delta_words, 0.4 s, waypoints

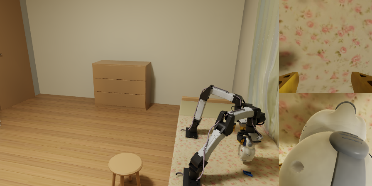R 750 740 1216, 4 100 1, -100 4 -2, 88. L 773 751 1425, -3 96 -29, -99 -6 -12, 63. Camera 900, 0 30 95, 100 0 0

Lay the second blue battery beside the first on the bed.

R right 1 down 3 near 1 tipaway 0 close 11 L right 3 up 12 away 5 ccw 1 tipright 2 open 1
